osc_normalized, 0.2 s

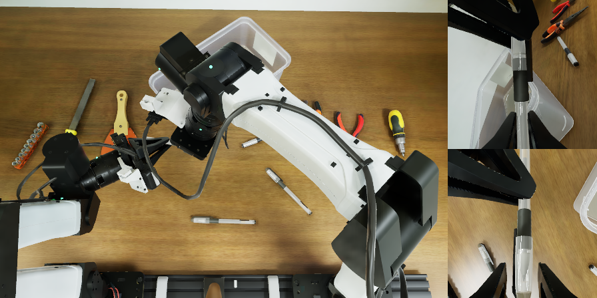R 264 54 177, -3 27 -96, 90 -42 -14, 25. L 281 114 141, 51 -85 -15, -60 -23 -76, 9. Camera 39 -1 747, 36 -1 -93, 1 -100 1

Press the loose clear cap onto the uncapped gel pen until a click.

[-0.042, -0.162, 0.063, -0.022, -0.043, 0.034, 0.44, -0.012, 0.015, -0.019, 0.008, 0.063, 0.040, 1.00]
